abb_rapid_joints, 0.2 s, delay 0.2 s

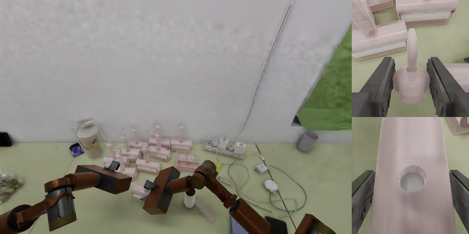R joints 155 -95 -118 -75 38 67 -23, 587 125 68, 22 67 -71, 95 -31 1, 45. L joints 36 75 -43 -121 -8 99 -53, 613 217 155, 58 -19 -79, -31 -95 0, 21. Base. Camera 253 -2 733, 78 1 -62, 1 -100 -1
T_ROB_R: MoveAbsJ [155.4,-94.7,-118.4,-74.7,37.9,67.1,-22.9], vmax, fine, tool0;
T_ROB_R: g_MoveTo 45.4;
T_ROB_L: MoveAbsJ [36.3,74.8,-43.4,-121.1,-7.5,99.1,-52.6], vmax, fine, tool0;
T_ROB_L: g_MoveTo 20.6;
Set_base [0.0,0.0,0.0];

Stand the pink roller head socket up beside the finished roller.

T_ROB_R: MoveAbsJ [158.6,-94.2,-115.7,-68.1,44.9,68.2,-34.6], vmax, fine, tool0;
T_ROB_R: g_MoveTo 41.6;
T_ROB_L: g_MoveTo 17.1;
Set_base [-0.2,0.0,0.0];
